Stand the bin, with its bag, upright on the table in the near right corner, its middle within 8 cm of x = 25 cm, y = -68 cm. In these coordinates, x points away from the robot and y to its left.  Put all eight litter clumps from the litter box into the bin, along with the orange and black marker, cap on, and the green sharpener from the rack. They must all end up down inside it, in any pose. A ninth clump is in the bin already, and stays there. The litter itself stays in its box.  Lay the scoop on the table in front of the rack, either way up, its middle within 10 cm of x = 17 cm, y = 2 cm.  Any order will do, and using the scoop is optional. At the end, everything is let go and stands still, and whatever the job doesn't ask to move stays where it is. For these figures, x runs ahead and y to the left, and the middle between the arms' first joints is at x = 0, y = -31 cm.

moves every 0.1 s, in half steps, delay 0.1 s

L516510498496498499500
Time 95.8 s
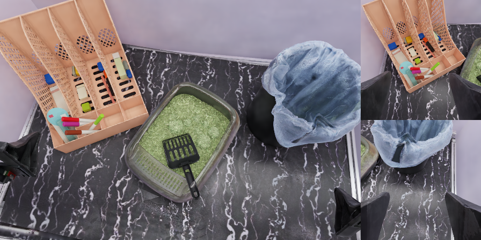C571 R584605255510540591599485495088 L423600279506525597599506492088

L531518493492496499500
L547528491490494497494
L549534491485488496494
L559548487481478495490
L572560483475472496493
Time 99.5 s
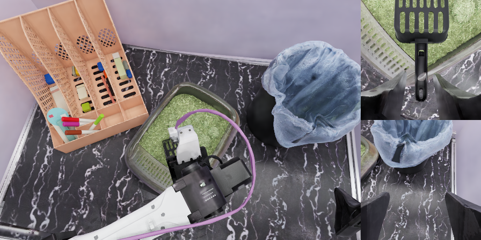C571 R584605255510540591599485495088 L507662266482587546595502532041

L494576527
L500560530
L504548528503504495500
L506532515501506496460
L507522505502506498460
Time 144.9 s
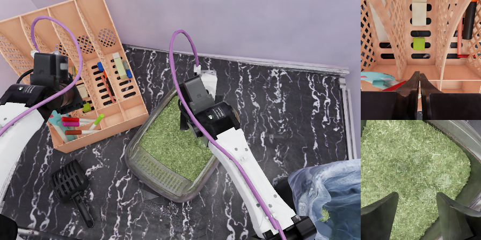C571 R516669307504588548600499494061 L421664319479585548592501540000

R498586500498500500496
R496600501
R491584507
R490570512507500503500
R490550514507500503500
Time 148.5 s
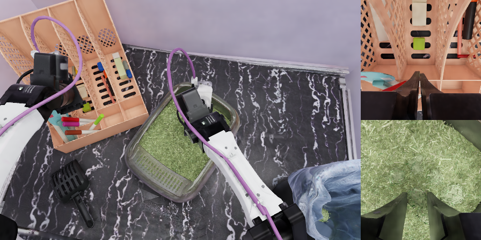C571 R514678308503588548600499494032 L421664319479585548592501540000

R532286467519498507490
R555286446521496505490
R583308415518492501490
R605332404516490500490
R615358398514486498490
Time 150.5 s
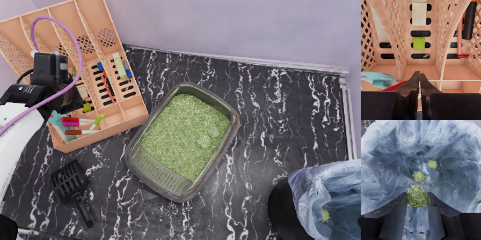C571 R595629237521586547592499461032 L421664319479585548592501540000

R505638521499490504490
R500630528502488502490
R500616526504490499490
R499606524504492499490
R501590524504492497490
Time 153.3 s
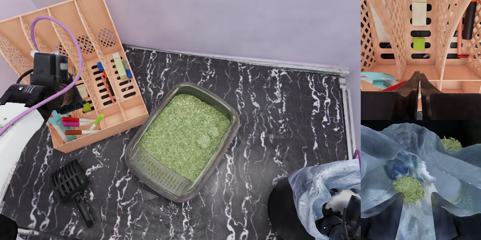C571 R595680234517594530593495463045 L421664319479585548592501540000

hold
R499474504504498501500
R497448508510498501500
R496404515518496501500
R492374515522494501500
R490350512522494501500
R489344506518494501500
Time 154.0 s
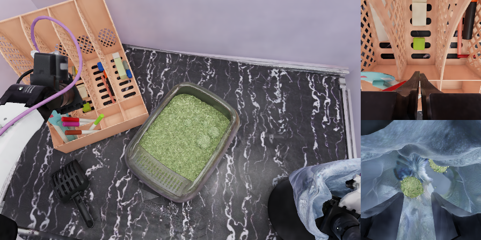C571 R596661241520587544593497464045 L421664319479585548592501540000

R489344494512496502500
R488346484508496503500
R482348476507496503500
R478352473505494503500
R451374497501484504500
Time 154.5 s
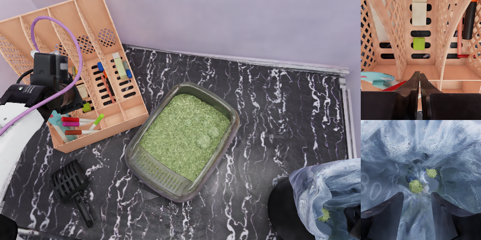C571 R597623244524577560593499464045 L421664319479585548592501540000

R426396519497476505500
R390446552493464505500
R371484573489458506500
R369520584488458504500
R374532595490460501500
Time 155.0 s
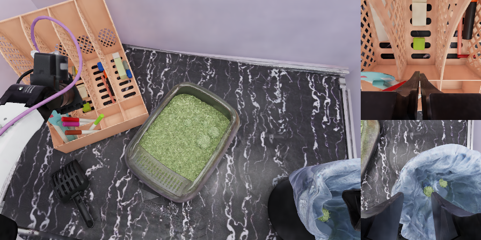C571 R576608257505575566600500491045 L421664319479585548592501540000

R383544602493458497500
R387546615501456496500
R394560620503454493500
R396572622505448493500
R398586620505444491500
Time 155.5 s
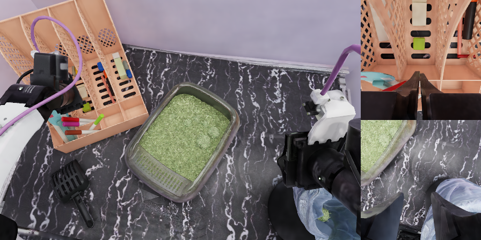C571 R554621275490581558598498520045 L421664319479585548592501540000

R398592618505440493500
R398596616505438493500
R398598616503436493500
R395596614503436493505
R395598610503434493505
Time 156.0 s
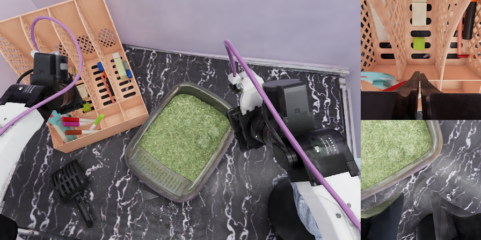C571 R537643297476584548586495551046 L421664319479585548592501540000

R401600595501438494505
R409604580497442494500
R436598548491456495500
R460592518485468496500
R482564488483480496500
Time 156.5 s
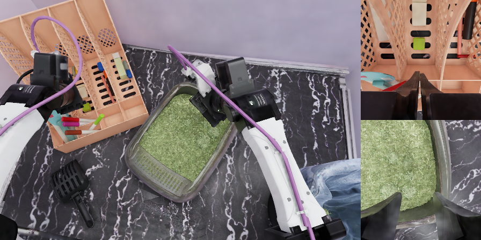C571 R522663315467586540567492573051 L421664319479585548592501540000

R489532481488486500500
R491508483492490501500
R490500485494490503500
R490502485494492503500
R492510485494492503500
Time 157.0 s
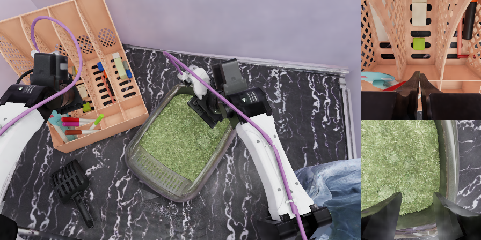C571 R522665315466587537565493576051 L421664319479585548592501540000

R494514485492494501500
R496514486494496501500
R496512488
R497510494
hold
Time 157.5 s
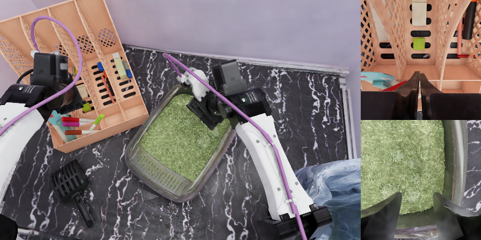C571 R521667312465588533563496578051 L421664319479585548592501540000

hold
hold
R500496502
R500496502
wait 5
R500526500493500497500
R500554500487500494500
R500586500483500492500
R503612493478502491500
R506606487483502492500
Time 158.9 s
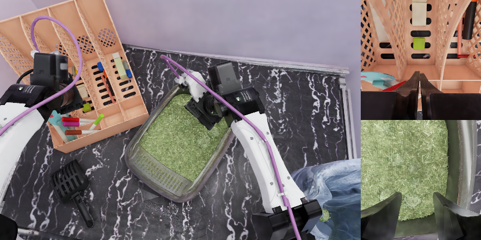C571 R520676313466590528562499578051 L421664319479585548592501540000

R506588489489502495500
R506564499
R502536512
R499508520510502501500
R500500516508502501500
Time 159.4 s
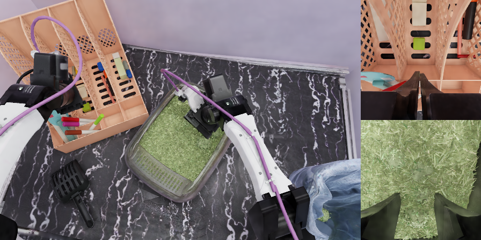C571 R521689311468592522562503578051 L421664319479585548592501540000

R501500510
R503500508
R505500505
R505500503
R505500503
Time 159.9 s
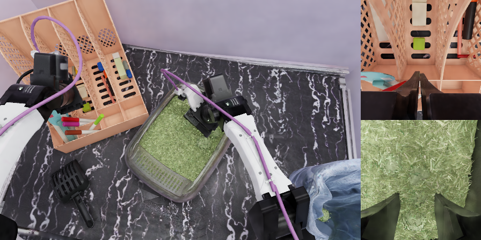C571 R520689312467591524562502578051 L421664319479585548592501540000

R504500501
R504500501
R504502501
R504500501
R504500501
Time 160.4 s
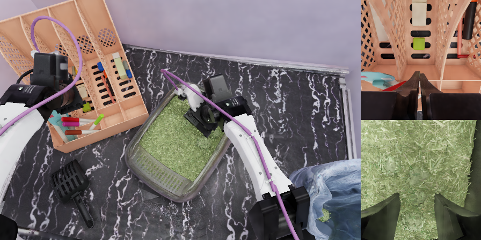C571 R520689312467591524562501578051 L421664319479585548592501540000

R504500499
hold
hold
R502500498498500500460
R502500498498500500460
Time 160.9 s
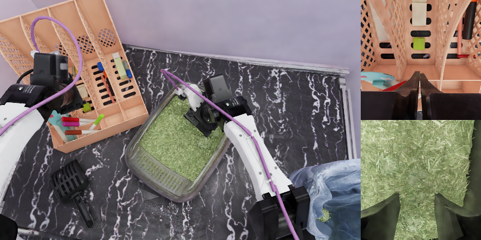C571 R521689312468592525562501578039 L421664319479585548592501540000

R500500498498500500461
R500500498498500500473
R500500498498500500473
R500500498498500500473
hold
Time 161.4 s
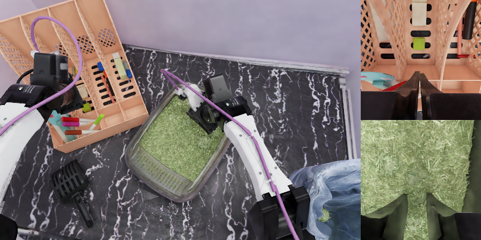C571 R521689312468592524563501578028 L421664319479585548592501540000

hold
hold
hold
R498504500
R498506500
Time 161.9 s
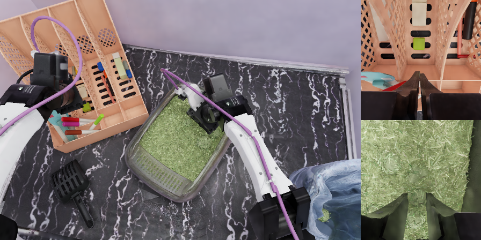C571 R521688312468592524563501578028 L421664319479585548592501540000

R498506500
R500504500
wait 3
R498472500504500501490
R498444502507500503490
R498400502513500504490
R498356502519500507490
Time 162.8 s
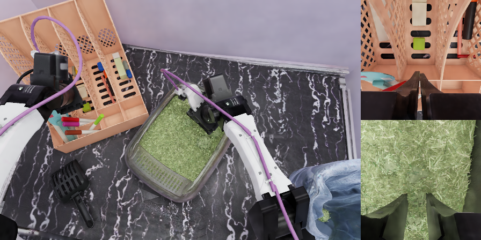C571 R521688311468592523563502578028 L421664319479585548592501540000

R498308502530500512490
R502272500539502517490
R519262479539512519490
R542278454533524517490
R572322423522540515490
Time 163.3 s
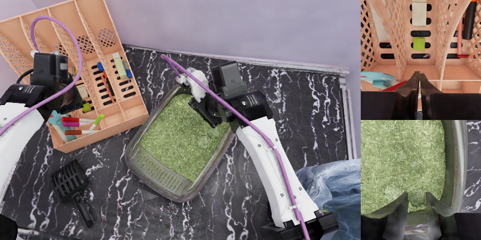C571 R522656309464585539565493576028 L421664319479585548592501540000

R591354414516552514490
R604376410512562512490
R607378414514566512490
R608378412514568510490
R610382405512568510490
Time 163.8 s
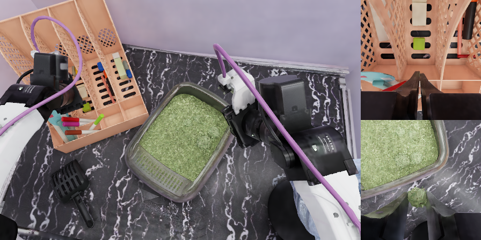C571 R541629289474578556588496547028 L421664319479585548592501540000

R616394394507568509490
R623410383501568508490
R632434376497568505490
R635450371494566503490
R641472368492564501490
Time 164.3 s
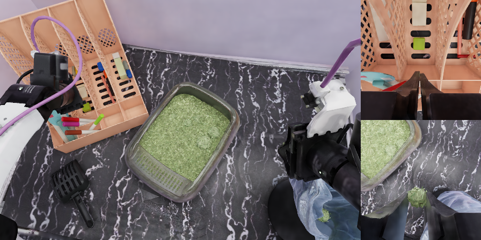C571 R560611272491575566599501513028 L421664319479585548592501540000

R643486368492562499490
R643508368490558499490
R639524373490554497490
R617570390486544500490
R594606412482534501490
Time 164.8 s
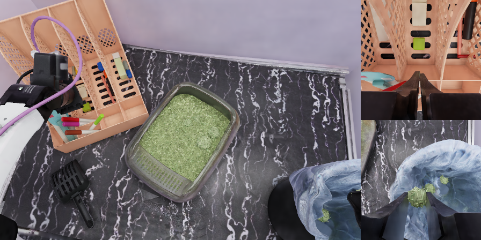C571 R589611247517578561596502471028 L421664319479585548592501540000

R551644450482514503490
R529654488486502500490
R516652510492494499490
R513646518497494496490
R511632517499494496490
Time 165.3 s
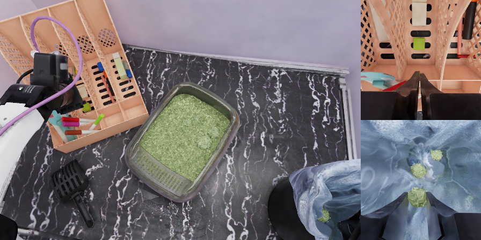C571 R594644237515590542593502462028 L421664319479585548592501540000

R510624513501494494490
R508608511499494494490
R507602509499494494490
R507594507495494495490
R507594505493496497490
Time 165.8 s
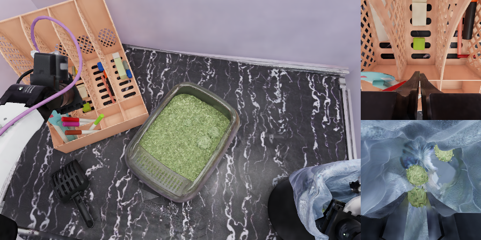C571 R593668235511593535593503463028 L421664319479585548592501540000

R507580505493496497490
R507566505497496496490
R509540505501496494514
R507522507503496493514
R507510505503496493513
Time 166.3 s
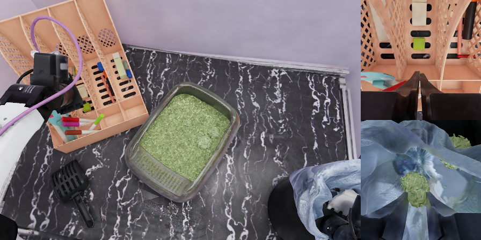C571 R593678235509595531593503463040 L421664319479585548592501540000

R507508503501496494500
R504508499501496494500
R504508499501496494500
R504508499501496494500
R506506497
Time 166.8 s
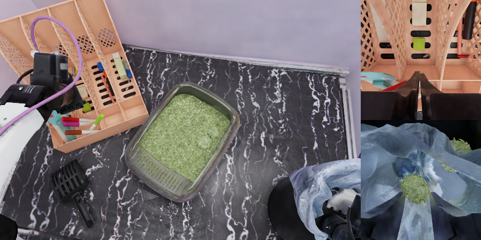C571 R593679235510594532593502464041 L421664319479585548592501540000

R506502497
R504500497
hold
hold
hold
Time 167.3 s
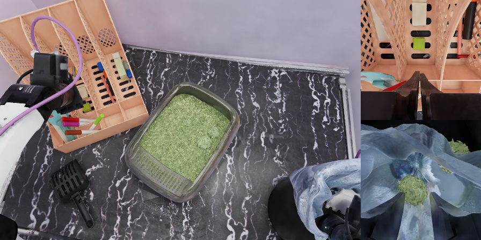C571 R594680235512594532594500465041 L421664319479585548592501540000

hold
hold
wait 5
R500474502504502499500
R501448506508502499500
R504406514514500496500
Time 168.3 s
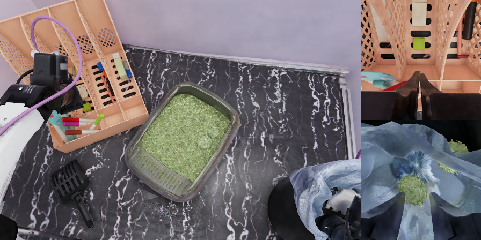C571 R593678235512594533594500465041 L421664319479585548592501540000

R507370523521500493500
R510340529525500492500
R505330521523500493500
R501326510518500495500
R498330502514500498500
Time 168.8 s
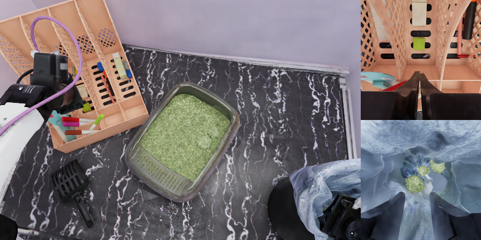C571 R596649242519585550594499465041 L421664319479585548592501540000

R493332493510500499500
R488338488508498501500
R460356504507490503500
R434374520505480503500
R396422547499468506500
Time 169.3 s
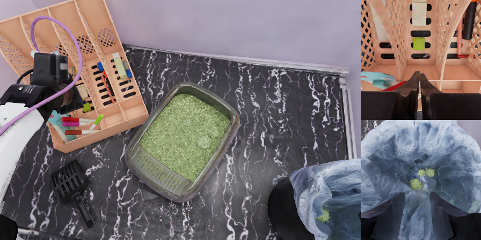C571 R593614244522576562595498469041 L421664319479585548592501540000

R371456569497462507500
R364496582495464507500
R368510592497470505500
R375520601503482504500
R379520613511490505500
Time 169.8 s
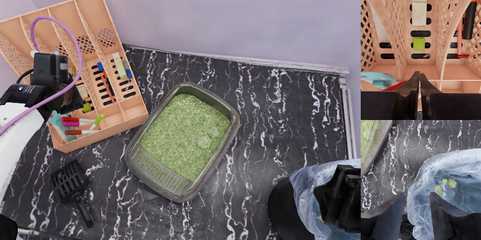C571 R563614260500580560600499502041 L421664319479585548592501540000

R384530622517504506505
R389540627519514507505
R394556631520528509507
R398574630518536510500
R401586627518542510506
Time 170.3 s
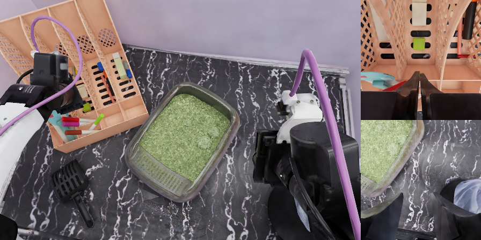C571 R543625277499578563600500500048 L421664319479585548592501540000

R401590627518544512500
R403586625520544511506
R401582627522544513500
R398568630524544513506
R394562631526544514500
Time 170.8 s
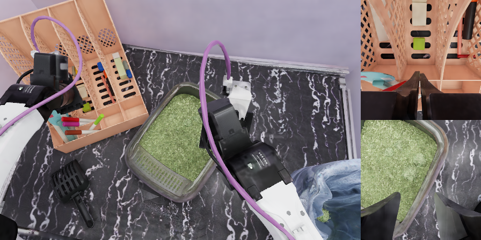C571 R523648296511577562598501481056 L421664319479585548592501540000

R404564617522542513505
R416574601518540510500
R449576568509532505500
R477576538500526498500
R502550512497518496500
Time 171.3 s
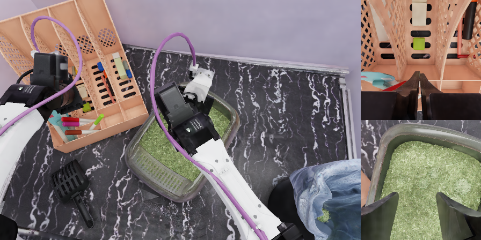C571 R506664313518574565594508466061 L421664319479585548592501540000

R509518507499514496500
R509498505504510497500
R507492505506508497500
R507498505504508497500
R507500505504506497500
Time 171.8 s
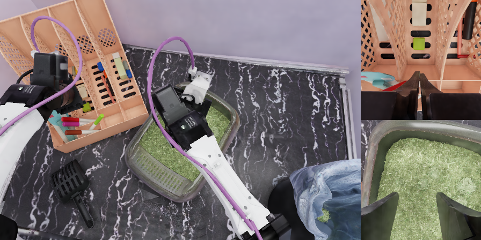C571 R507667314521574564592507463061 L421664319479585548592501540000

R505500503504506497500
R503502504
hold
R498502502
R496504501
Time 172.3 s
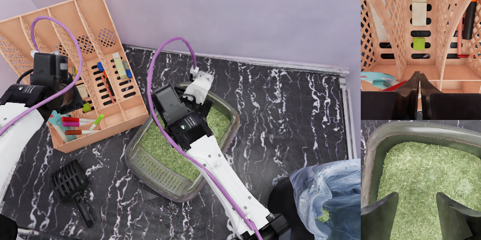C571 R508666314523573564591506460061 L421664319479585548592501540000

R498502498
hold
hold
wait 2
R502528498492500497500
R502556498485500494500
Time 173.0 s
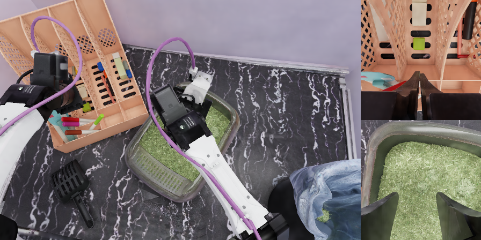C571 R507667314523573564591506460061 L421664319479585548592501540000

R502588498483500492500
R505612493481498493500
R507604491483498494500
R503586495490500499500
R495562507
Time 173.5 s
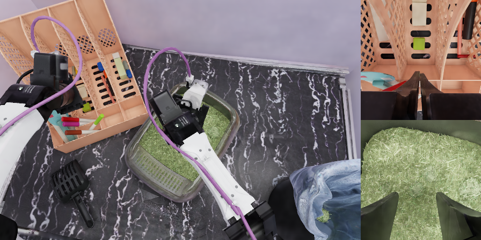C571 R508683313528577557591496460061 L421664319479585548592501540000

R495546507
R493530509503498506500
R495522507501498506500
R495512507501498506500
R495506507
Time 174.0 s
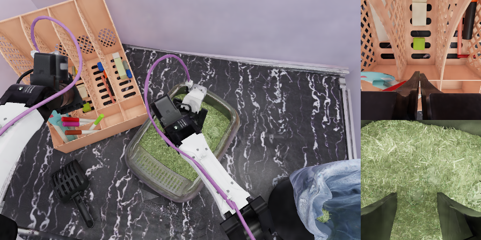C571 R508688313528577557591496460061 L421664319479585548592501540000

R497508505
R497508505
R496508503
R496508501
R498504498
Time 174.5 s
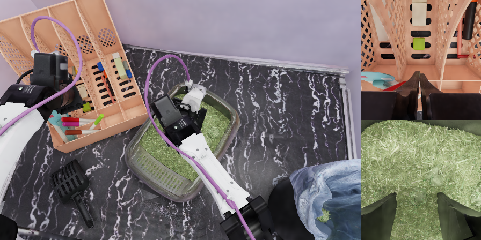C571 R507688314527577557592498460061 L421664319479585548592501540000

R500504498
R501504496
R501504496
R501504496
R503504495
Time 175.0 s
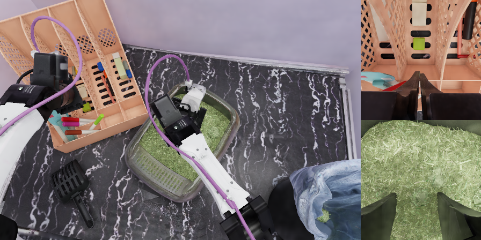C571 R507688314526577558592499460061 L421664319479585548592501540000

R503504495
R501504496
R503504495
R501502496
R501504496498500498460
R501504496498500498460
R505502495498500498460
R505502495500502498474
R505502495500502498474
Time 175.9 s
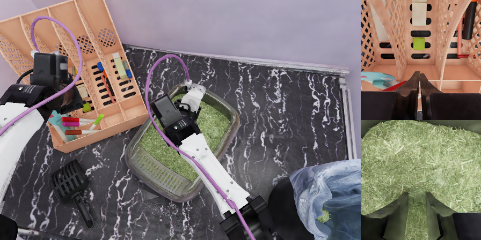C571 R506688314525578558592500461027 L421664319479585548592501540000

R505502495498502498474
R505502495
R505502495
R504502497
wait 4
R502472500502500500490
R502444502506500501490
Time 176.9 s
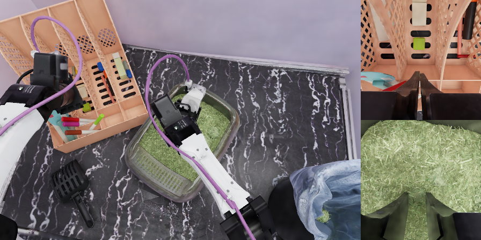C571 R507688313525578557592499461027 L421664319479585548592501540000

R499396504511494505490
R497348508517486506490
R495294511523468509490
R489244522533454515490
R514232502533452517490
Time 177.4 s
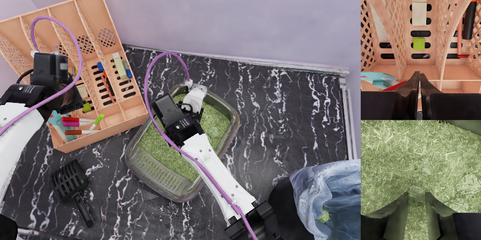C571 R509676310522580556595495469027 L421664319479585548592501540000

R543254474528454514490
R574304441519462507490
R583338431517468508490
R586356427517472508490
R588360423519472507490
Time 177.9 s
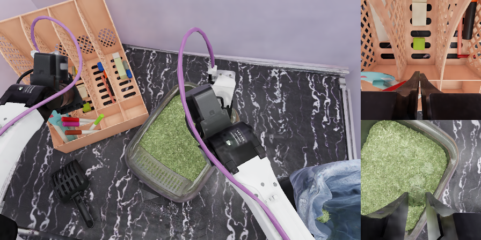C571 R526644296510580560599498487027 L421664319479585548592501540000

R589358420519474507490
R593356416519474505490
R597364413517476506490
R600376407512478502490
R607398400510484501490
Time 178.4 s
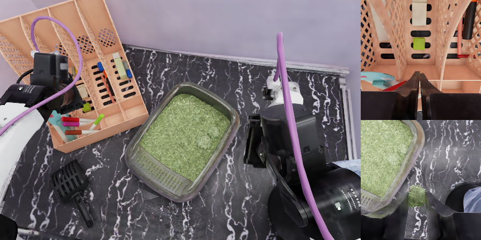C571 R548623277503578562600500495027 L421664319479585548592501540000

R610412397508492501490
R617428398510504501490
R621440398510512501490
R625462401508522501490
R628476405508528501490
